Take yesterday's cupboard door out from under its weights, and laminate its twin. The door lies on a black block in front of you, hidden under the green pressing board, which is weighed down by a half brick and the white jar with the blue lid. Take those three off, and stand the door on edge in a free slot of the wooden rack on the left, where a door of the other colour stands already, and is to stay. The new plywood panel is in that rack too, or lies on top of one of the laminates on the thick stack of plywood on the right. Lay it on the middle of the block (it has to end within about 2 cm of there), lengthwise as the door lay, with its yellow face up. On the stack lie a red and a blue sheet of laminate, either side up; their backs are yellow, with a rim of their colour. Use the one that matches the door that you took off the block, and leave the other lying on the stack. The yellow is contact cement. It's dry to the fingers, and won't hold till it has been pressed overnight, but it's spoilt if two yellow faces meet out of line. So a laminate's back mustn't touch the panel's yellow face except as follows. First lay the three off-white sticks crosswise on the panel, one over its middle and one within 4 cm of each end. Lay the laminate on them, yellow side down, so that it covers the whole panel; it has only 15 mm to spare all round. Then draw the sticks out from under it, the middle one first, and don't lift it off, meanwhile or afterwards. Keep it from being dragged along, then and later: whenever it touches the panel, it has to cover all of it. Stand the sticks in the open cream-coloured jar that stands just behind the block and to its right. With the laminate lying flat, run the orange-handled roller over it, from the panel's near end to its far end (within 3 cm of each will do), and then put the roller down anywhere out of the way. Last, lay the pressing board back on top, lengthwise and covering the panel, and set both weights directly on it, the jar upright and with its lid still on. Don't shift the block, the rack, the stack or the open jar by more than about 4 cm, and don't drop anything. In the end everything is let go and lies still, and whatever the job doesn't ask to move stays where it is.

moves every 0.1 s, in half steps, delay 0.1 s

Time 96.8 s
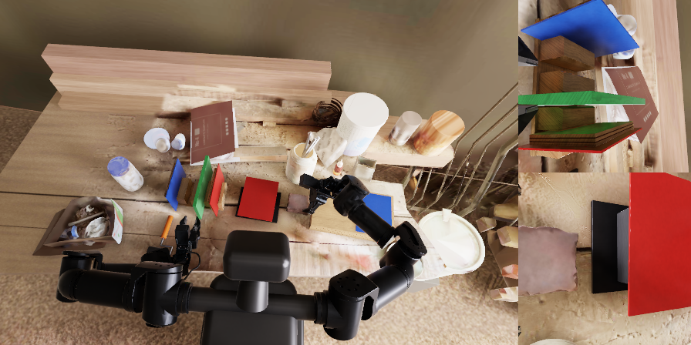C561 R550808386451587510518499598107e609738306 L435801364506535594600504492039e369729291

L510502521501512492500
L499494512
L498496504
L498498504
L498498504
L498498504
L500496504
L500496504
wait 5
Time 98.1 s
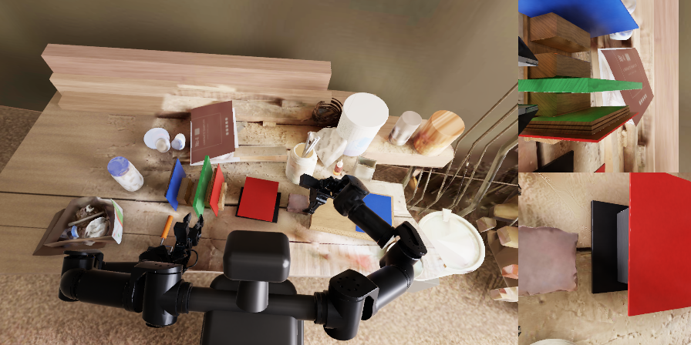C561 R550808386451586510518499598107e609738306 L437801367512534593599501486039e370731292

hold
L502508522
L504516544
L507514548
L506510542
L502506522500498500461
L501500508500498500461
